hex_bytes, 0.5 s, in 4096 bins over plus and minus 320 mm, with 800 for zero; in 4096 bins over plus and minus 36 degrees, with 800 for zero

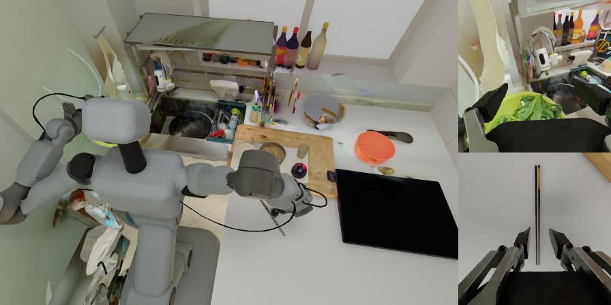R 221 1086 399, -7 99 15, 88 0 47, 34. L -585 813 896, 39 26 88, 91 1 -41, 100. Camera 1336, 0 82 57, 100 0 0

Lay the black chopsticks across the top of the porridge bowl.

8077F98C280D8067FEAA1800800800800800800000
